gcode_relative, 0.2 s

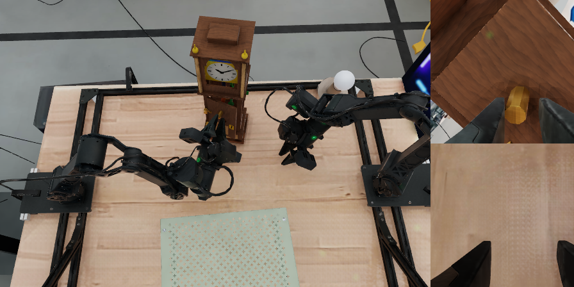R 87 -174 62, -31 53 -79, 94 3 -35, 34. L 143 17 202, 95 -28 10, -13 -70 -71, 18. Camera -287 1 1009, 41 3 -91, -1 -100 -4

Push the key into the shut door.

T1 G91 G1 X4.0 Y-15.6 Z-4.8 A-3.2 B-5.2 C5.9 S34.0
T2 G91 G1 X0.0 Y0.0 Z0.0 A0.0 B0.0 C0.0 S16.6
